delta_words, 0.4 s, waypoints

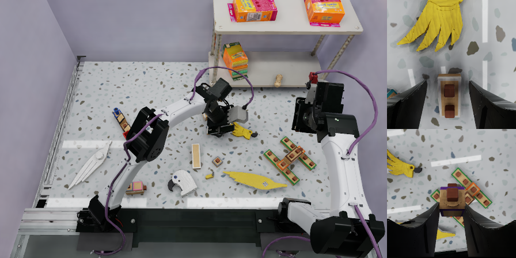R 352 742 441, 9 76 64, 99 -1 -13, 31. L 113 938 529, 51 86 -4, -8 0 -100, 60. Camera 961, 0 87 49, 100 -1 0

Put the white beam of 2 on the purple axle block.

R close 31 L left 4 down 6 near 1 tipleft 1 close 1
